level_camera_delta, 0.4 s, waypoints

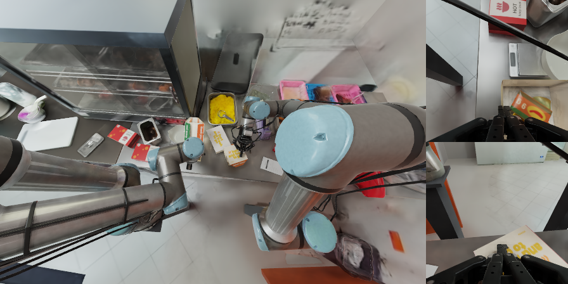R 143 750 241, -15 67 -73, -98 0 20, 1. L -150 729 209, -23 96 14, 11 -12 99, 3. Camera 866, -3 92 40, 100 3 0

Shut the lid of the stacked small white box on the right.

R506488507500500500499 L506495507500508500497
